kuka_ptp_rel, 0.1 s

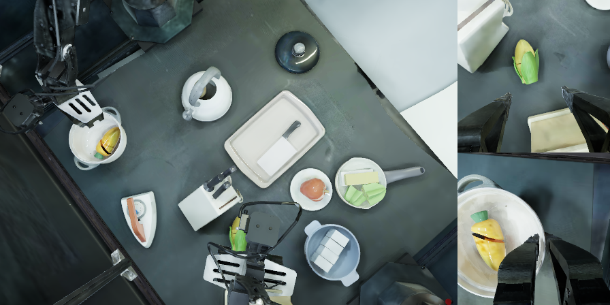R joints -62 -8 45 -5 27 26, 308 -307 77, 40 18 -90, 16 -98 -12, 4. L joints 36 6 14 -14 68 90, 193 135 123, -15 -17 -97, -66 75 -2, 58. Camera 148 21 766, -8 -10 -99, -78 62 0

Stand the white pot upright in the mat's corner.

R: PTP_REL {A1 -0.92, A2 1.05, A3 0.36, A4 -0.47, A5 -1.24, A6 0.66}
R: GRIP(0.0)
L: PTP_REL {A1 -0.25, A2 0.85, A3 0.74, A4 -0.05, A5 -1.47, A6 0.12}
L: GRIP(58.5)
